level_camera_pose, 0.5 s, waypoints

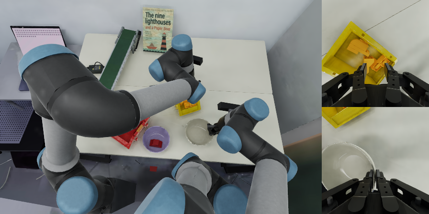R 243 819 239, -23 97 1, 97 23 -5, 5. L 141 813 462, 21 97 -15, 82 -26 -51, 36. Camera 931, 1 91 41, 100 -1 0
R561705310477597501597523495005 L535703365521597485582474449036

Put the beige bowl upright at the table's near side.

R561710310476597501597524495000 L535710365521597485582474449044
